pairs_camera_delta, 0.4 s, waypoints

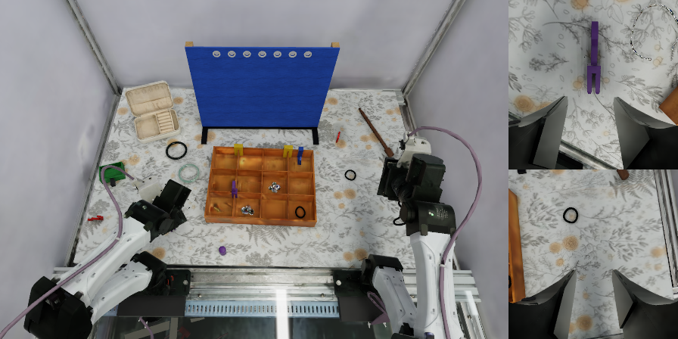R 363 33 861, 13 -37 92, 99 11 -9, 41. L -260 155 959, -30 0 96, 85 -46 26, 52. Camera 981, 0 -50 -87

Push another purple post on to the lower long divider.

R: position x=-3 y=-4 z=-3 rotation rx=+1.9 ry=-1.5 rz=+1.2 grip=-1 | L: position x=+0 y=+0 z=+0
